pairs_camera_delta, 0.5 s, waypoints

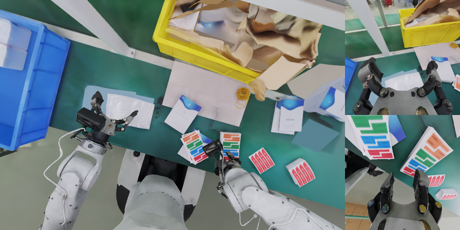R 210 189 729, 2 -11 99, 86 -50 -7, 53. L -174 -47 575, 42 -89 19, 90 44 4, 120. Camera 782, -1 10 -100

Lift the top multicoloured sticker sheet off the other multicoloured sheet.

R: position x=-117 y=-18 z=+25 rotation rx=-0.2 ry=-0.5 rz=+0.7 grip=-13
